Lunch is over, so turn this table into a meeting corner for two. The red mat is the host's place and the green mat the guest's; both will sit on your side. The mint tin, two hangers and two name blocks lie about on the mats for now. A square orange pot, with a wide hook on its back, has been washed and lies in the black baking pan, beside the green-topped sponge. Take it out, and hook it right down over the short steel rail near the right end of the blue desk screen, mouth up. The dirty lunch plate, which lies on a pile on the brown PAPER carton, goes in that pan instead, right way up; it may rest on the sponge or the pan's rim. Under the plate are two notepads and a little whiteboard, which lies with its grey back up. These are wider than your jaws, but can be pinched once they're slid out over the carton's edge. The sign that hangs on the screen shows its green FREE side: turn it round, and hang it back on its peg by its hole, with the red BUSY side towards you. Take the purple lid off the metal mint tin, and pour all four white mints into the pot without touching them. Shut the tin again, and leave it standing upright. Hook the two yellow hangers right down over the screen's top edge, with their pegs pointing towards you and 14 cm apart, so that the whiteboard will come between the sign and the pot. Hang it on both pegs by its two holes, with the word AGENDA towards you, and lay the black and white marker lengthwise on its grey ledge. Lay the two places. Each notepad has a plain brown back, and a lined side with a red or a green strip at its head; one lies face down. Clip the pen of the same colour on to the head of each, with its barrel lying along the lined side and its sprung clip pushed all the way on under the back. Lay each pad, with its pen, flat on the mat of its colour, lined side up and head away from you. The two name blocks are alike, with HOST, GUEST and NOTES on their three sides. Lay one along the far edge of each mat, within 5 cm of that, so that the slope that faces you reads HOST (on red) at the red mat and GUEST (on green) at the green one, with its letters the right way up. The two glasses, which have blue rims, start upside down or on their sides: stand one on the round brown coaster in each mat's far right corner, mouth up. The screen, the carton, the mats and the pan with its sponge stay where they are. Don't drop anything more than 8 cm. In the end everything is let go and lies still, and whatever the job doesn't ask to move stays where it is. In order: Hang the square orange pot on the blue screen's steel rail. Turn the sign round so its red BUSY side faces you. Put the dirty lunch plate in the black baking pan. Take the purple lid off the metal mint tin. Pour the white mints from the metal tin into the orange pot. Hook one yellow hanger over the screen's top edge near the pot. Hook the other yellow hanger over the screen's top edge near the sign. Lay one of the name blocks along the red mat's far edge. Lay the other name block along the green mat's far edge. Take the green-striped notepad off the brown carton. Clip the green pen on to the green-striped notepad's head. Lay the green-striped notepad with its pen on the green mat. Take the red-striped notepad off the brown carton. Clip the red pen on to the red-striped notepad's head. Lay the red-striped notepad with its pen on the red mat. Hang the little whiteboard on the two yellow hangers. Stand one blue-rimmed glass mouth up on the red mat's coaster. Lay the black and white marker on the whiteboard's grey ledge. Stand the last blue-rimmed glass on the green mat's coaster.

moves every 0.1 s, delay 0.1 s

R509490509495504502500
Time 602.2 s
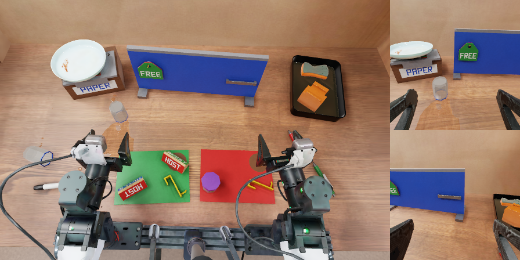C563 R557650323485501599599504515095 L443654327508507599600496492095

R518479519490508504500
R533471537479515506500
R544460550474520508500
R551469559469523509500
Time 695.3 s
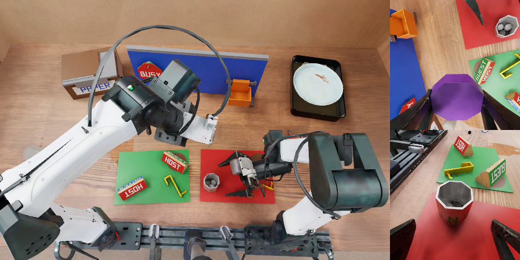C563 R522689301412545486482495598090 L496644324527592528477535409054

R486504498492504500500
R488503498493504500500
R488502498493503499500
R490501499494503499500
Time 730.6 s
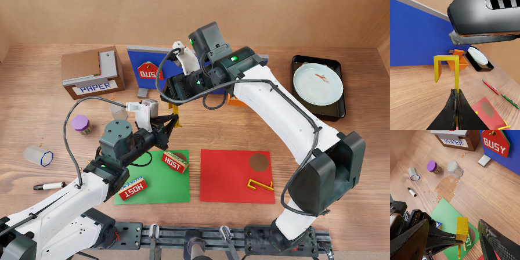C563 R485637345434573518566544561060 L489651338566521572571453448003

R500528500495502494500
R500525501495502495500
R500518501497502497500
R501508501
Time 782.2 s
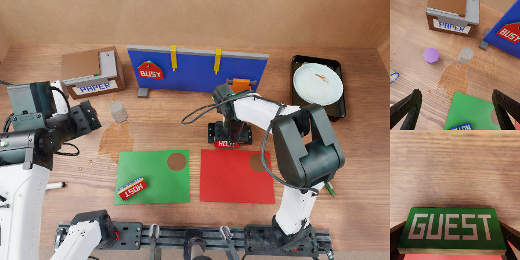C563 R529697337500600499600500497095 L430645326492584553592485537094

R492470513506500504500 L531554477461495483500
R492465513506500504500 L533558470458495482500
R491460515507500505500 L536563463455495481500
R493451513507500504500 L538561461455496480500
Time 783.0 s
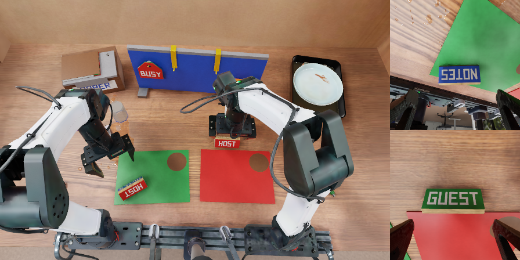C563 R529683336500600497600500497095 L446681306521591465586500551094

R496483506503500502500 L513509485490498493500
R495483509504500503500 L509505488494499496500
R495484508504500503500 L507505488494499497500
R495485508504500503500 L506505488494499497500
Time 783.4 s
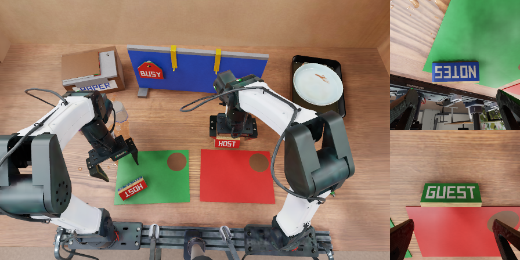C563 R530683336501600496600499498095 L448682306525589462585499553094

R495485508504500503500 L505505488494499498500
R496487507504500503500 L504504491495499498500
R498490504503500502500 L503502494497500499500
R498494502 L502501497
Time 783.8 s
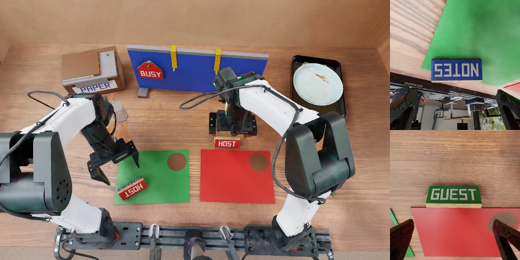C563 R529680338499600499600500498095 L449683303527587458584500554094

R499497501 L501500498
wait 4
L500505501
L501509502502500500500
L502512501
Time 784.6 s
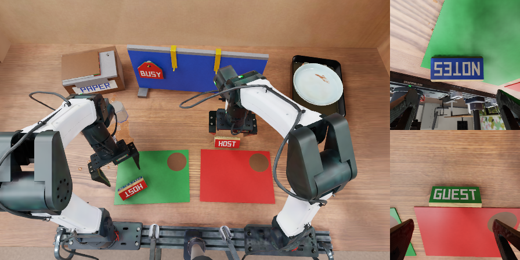C563 R529679338499600500600501498095 L450684302527586457585500553094

L502512501
L503510501
L503510501
L502508501
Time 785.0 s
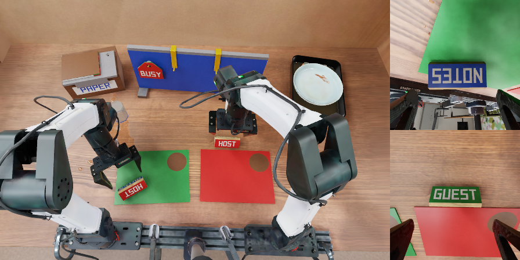C563 R529679338499600500600501498095 L451687301526587458585500553094

L502506499501499500500
L502506499500499500500
L502506498
L501505501
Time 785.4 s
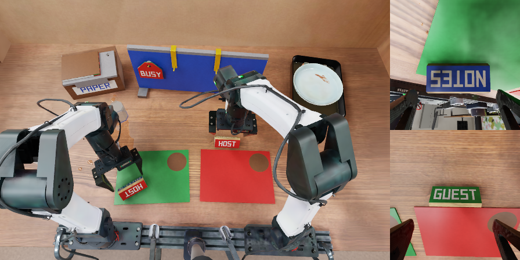C563 R529679338499600500600501498095 L451689299527586456585501553094

L501503502
L500502504
L500502504
L500501505
L500501505
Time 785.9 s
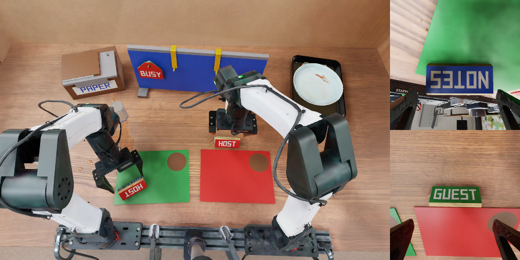C563 R529679338499600500600501498095 L451690299527586456584501554094

L500501504
L500500503
hold
L501503500
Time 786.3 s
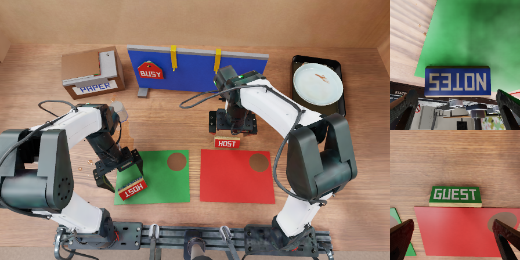C563 R529679338499600500600501498095 L451690300527586457584500554094

L502507498
L503510495
L504510492
L504510492
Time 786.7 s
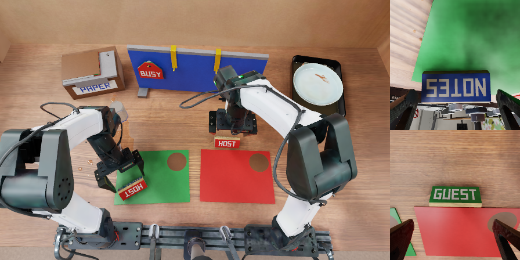C563 R529679338499600500600501498095 L452693299527587459584499554094

L504509493
L503507494
L502507494
L502507494
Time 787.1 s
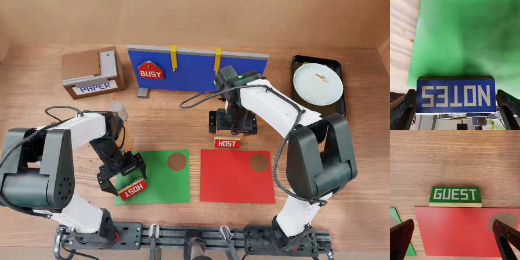C563 R529679338499600500600501498095 L453695298527587459584499554094

L502507494
L502505495
L501503496
L501501497
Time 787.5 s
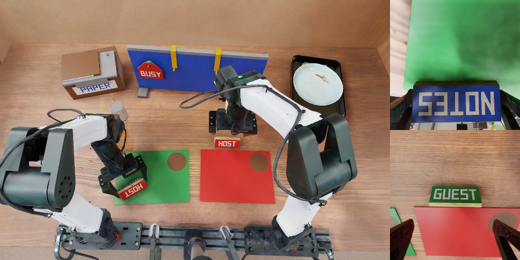C563 R529679338499600500600501498095 L453697297527587459584500554094

L500501497
L500501498
hold
hold
hold
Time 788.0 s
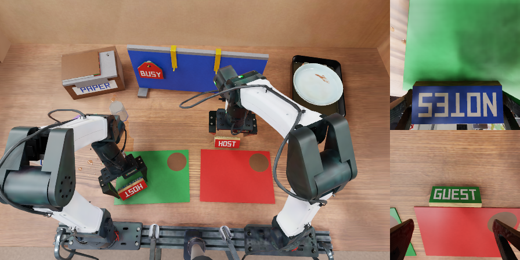C563 R529679338499600500600501498095 L453697297527587458584500554094

hold
L500500499499501500460
L500500499500501500460
L500500500500500500460
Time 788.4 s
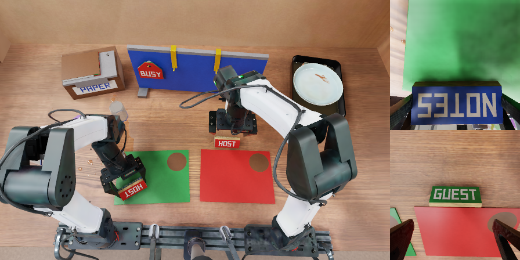C563 R529679338499600500600501498095 L453697296527587458584500554084

L500500500500500500460
L500500500500500500460
hold
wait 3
R496503495501492504484 L500481507503500500490
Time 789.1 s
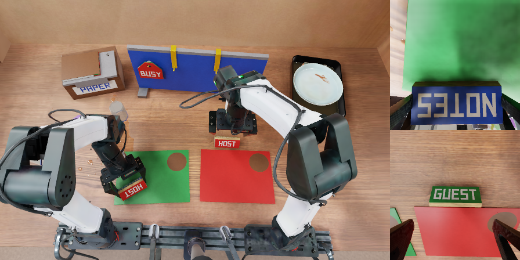C563 R529679338499600500600501498095 L453697296527587458584500554084

R492507490503485508484 L500462513506500500490
R484505488507474514492 L498451521513510499490
R478500488509465518500 L496451528522519498490
R474496489513459519500 L495463529527530496490
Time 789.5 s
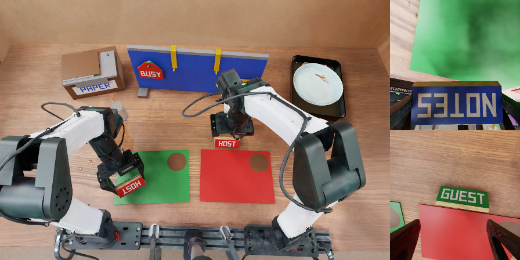C563 R525679337486599508598513518079 L454685299526588461587496549084

R472495489515456520500 L495473532531537494490
R468496485517454518500 L493477533532541494490
R464497481519452518500 L491477534533542493490
R466497481521453516500 L494475535535544492490
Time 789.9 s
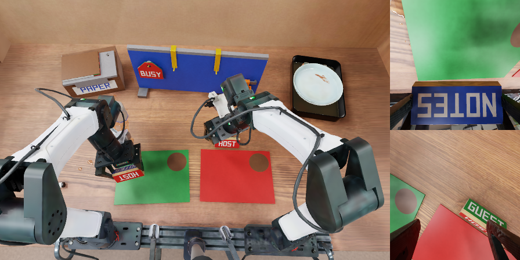C563 R516676337461590520577520560079 L454679306523594477597479512084

R467497480523453516500 L498473535536546491490
R469496482526455515500 L498472534536546491490
R470496481527456514500 L499471534536546491490
R471501480527458513500 L500470534536547492490
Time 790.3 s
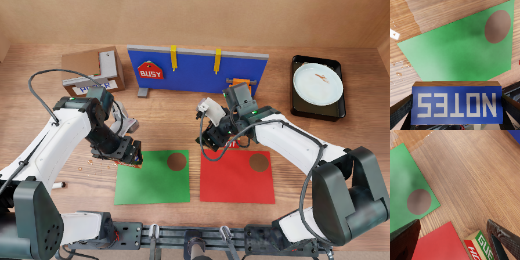C563 R506673336439575524542505591079 L454674315528596496589473464084

R472505480527459512500 L501469533536548492490
R473505479529460512500 L501471532535548491490
R473505480530461512500 L502473532535548490490
R474508479531463511500 L503474531535548490490
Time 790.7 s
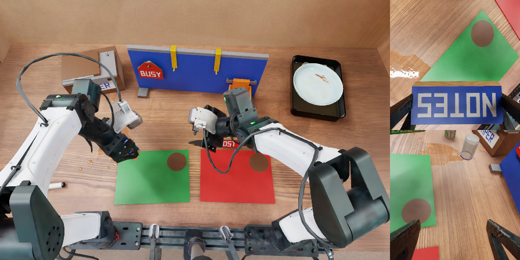C563 R498669335421556523507470595079 L453669323539592509561482423084

R475509478532465511500 L505474529534548490490
R476509478533466510500 L506476526531542490490
R477510478533467510500 L506477523528535491490
R474503484536469511500 L505482516520523493490
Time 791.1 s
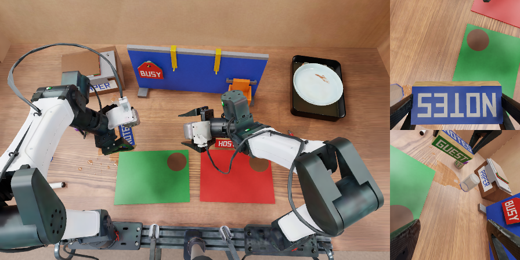C563 R489666334409537516485432572079 L455666329552584512523499403084

R472497488539470512500 L503484512514514495490
R473497487540472513500 L502485509510507497490
R473497489541473514500 L500486508507503497490
R472500488539475513500 L500487507506501497490
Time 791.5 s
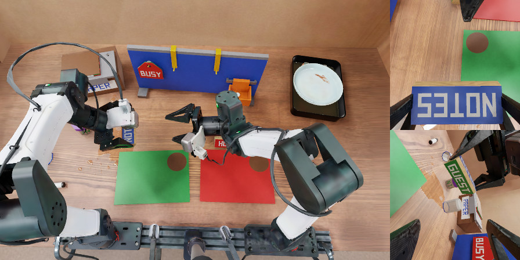C563 R481662333402520504482406528079 L456665330556582512512506401084

R470503487536477512500 L499487507505501498490
R470502491525484508500 L502494502502501498490
R471501496514492504500 L506501496499501498490
R480502500506496501500 L505504494
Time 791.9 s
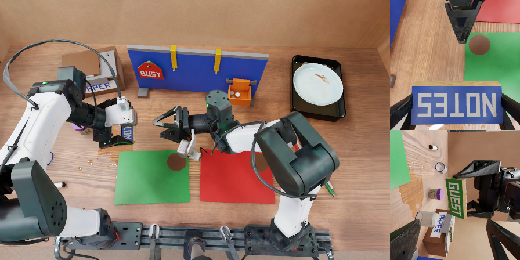C563 R473660331401511491489401494079 L456663332558581514511509401084

R488505502 L504504494
R493510503 L503505494
R494512503 L503505494
R495512503497500498500 L503505494
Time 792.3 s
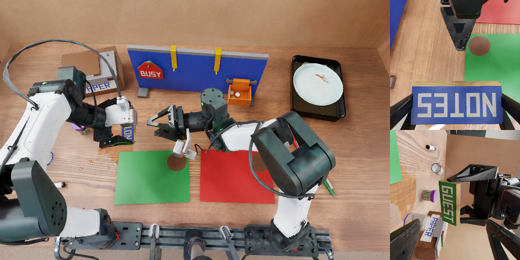C563 R471659331401510490491401490079 L456663332558580514511509401084

R496510502 L503505494
R497505501 L502504495
R498501501 L501502497
hold
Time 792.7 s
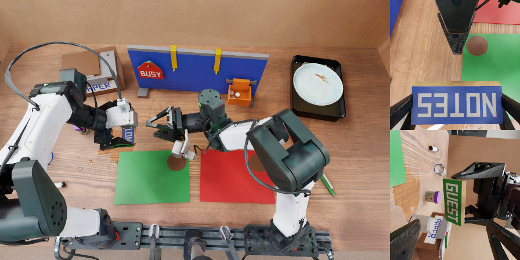C563 R470661331401511489490401491079 L456664330558580513511507401084

hold
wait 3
R490502499
R480503497500500501500
R474504496
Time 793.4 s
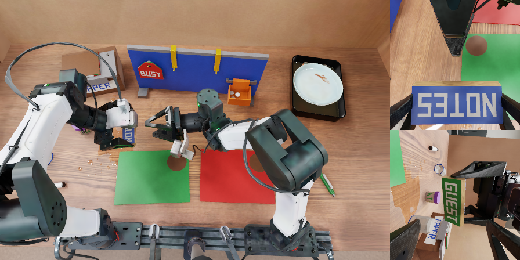C563 R467662330401511488490401491079 L456664330558580512512507401084

R474503497
R478501500
R481499501
R484499501
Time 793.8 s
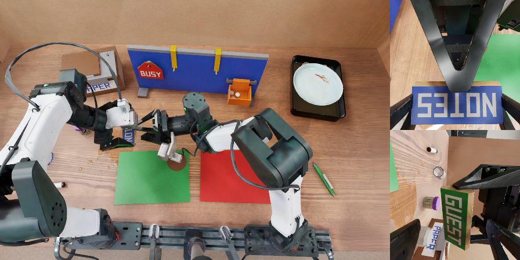C563 R459664329401511488490401492079 L456664330558580513512507401084

R485499501
R489499501
R493499501
R497499501
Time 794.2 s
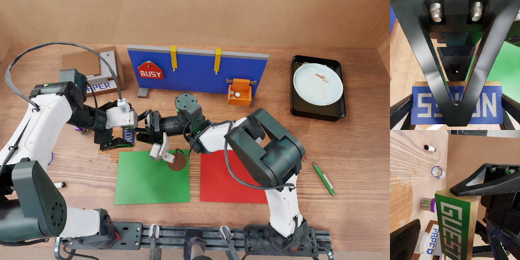C563 R454664329401511488490401492079 L456664330558580513512507401084

hold
hold
hold
R500499501501500500460
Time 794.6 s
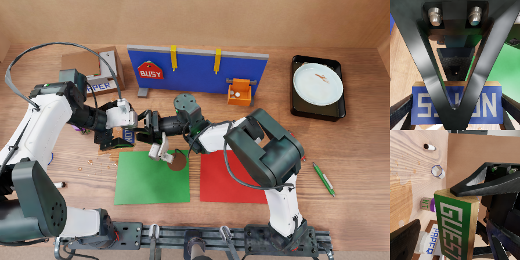C563 R454664329401511489489401492079 L456664330558580513512507401084

R500499500501500500460
R500499500501500500460
R500500500501500500460
R500500500501500500465
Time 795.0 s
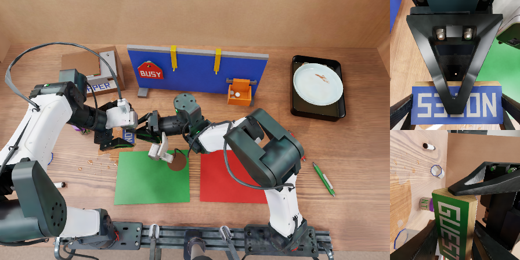C563 R454663329401511489490401492036 L456664330558580513512507401084

R500500500501500500465
R500500500501500500465
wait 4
L501499500500500500514
L501499500500500500511
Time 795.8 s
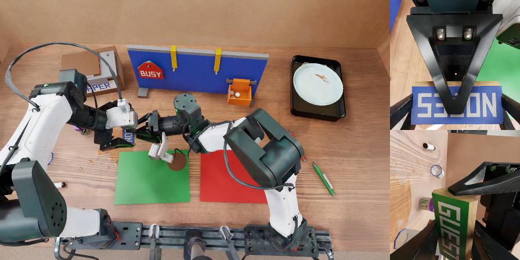C563 R454664329401511489490401491036 L456664330558580513512507401084

L501499500500500500510
L499500501
hold
hold
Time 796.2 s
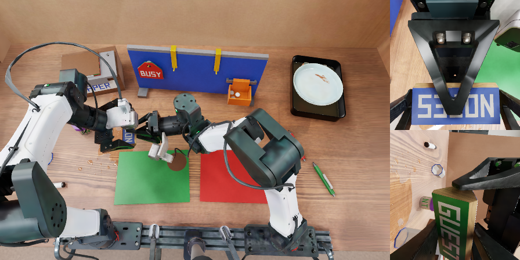C563 R454664330401512490489401490036 L457664330559580513511507401094

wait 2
L496497500
L494493499
L489486498
L484479500
R501500502 L473469498503501503500
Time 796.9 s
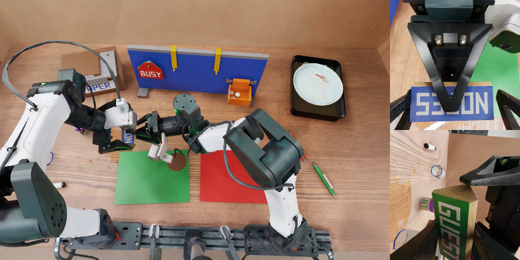C563 R454664329401511489490401490036 L455661328559580510513503401094

R502500502 L464463496503501505500
R506502501495508494490 L449463493507493511500
R510503498490514489490 L437468491511486517500
R511500499486525484490 L429472485510480520500
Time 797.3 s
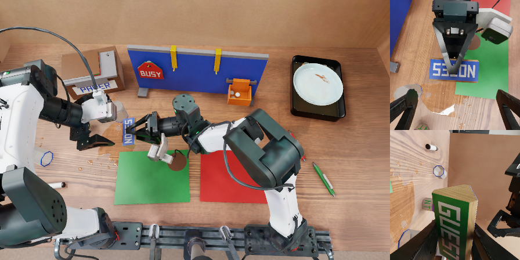C563 R455667330402518494482402499036 L441649326553582519523508403094

R508491501485531482490 L427471483509478521500
R502483508485536482490 L426474483507477521500
R499480517486540483490 L426477484505477521500
R499490522486543481490 L441481485503481517500
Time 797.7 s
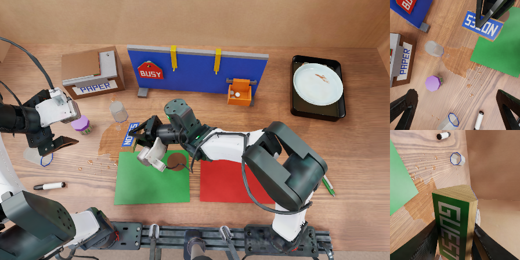C563 R456669327412544515461412528036 L418640323529587540546524415094

R500497523486544480490 L455483486502485513500
R504501521485544480490 L472489491501492509500
R505503520485544481490 L483493495501496507500
R504511519485544481490 L490495498500499505500
